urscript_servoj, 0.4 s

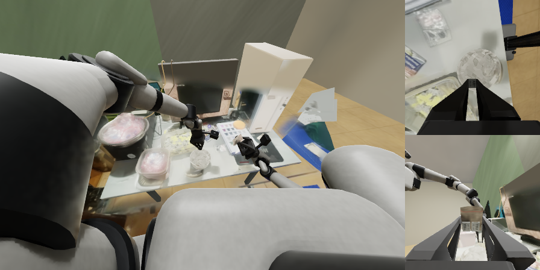R joints 7 41 -23 -92 75 -30 -92, 424 -116 205, 9 76 64, 99 -4 -10, 41. L joints -82 21 -105 -75 39 20 -46, 460 70 104, -14 -16 -98, -98 14 12, 14. Torso joints 636. Base. Camera 62 58 620, 69 0 -72, 0 -100 0
servoj([0.1233, 0.7151, -0.4012, -1.6056, 1.3142, -0.5168, -1.6063]) # right
rq_move(138) # right
servoj([-1.4279, 0.3579, -1.8272, -1.3116, 0.6856, 0.3464, -0.8010]) # left
rq_move(214) # left
set_torso([0.636])
set_base([0.000, 0.000, 0.0000])

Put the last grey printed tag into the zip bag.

servoj([0.1227, 0.7189, -0.3992, -1.6109, 1.3192, -0.5152, -1.6034]) # right
rq_move(153) # right
servoj([-1.4973, 0.5110, -1.6741, -1.4970, 0.8109, 0.3100, -0.8155]) # left
rq_move(221) # left
set_base([0.000, 0.000, 0.0006])
